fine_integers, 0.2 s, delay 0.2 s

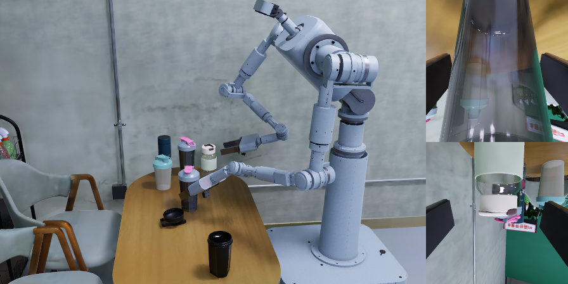R 287 -383 156, 91 -28 -29, 30 96 0, 88. L 489 -52 82, 54 -58 -61, 73 68 0, 88. Camera 590 1770 985, -10 -93 -34, -99 11 0
28697,-38330,15600,2810,18513,-2067,8800,48913,-5225,8156,8995,20812,-4461,8800

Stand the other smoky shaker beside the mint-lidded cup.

28945,-38426,15586,2787,18523,-2045,8800,46236,-2094,12187,9041,20790,-4430,8800
